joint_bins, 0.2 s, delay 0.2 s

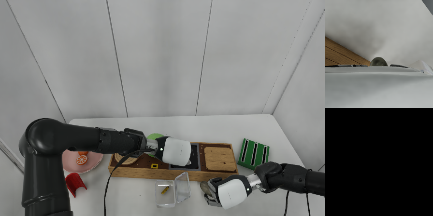R joints -64 -61 104 0 -90 2 -59, 352 -149 80, 37 30 -88, -64 77 -1, 35, tips -60 124 174, -54 182 166, -41 122 106, -58 127 97, -85 124 93. L joints -99 34 -118 -1 39 -4 25, 439 -22 179, 51 -12 -85, -29 -95 -5, 31, tips -5 127 186, -6 178 180, 5 124 115, 24 129 113, 45 130 116. Camera 13 36 834, 74 -1 -68, -2 -100 -1

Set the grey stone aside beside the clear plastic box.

136 136 130 136 121 134 126 0 128 128 128 128 128 128 128 128 128 128 128 128 128 128 128 133 119 131 129 114 140 113 103 128 128 128 128 128 128 128 128 128 128 128 128 128 128 128
